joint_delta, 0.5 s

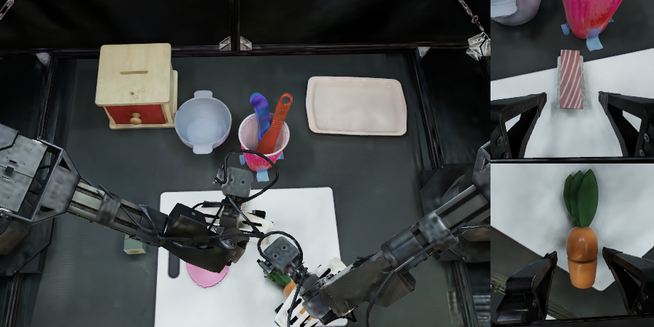R joints 29 17 20 -13 50 86, -162 -110 29, 13 11 -98, 65 -76 0, 61. L joints -14 30 4 43 63 -116, 12 7 37, 60 -14 -78, -22 -98 1, 61. Camera -279 8 909, 41 -2 -91, -3 -100 1

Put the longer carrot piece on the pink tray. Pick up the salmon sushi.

R492507502498491500460 L506515502502493500460
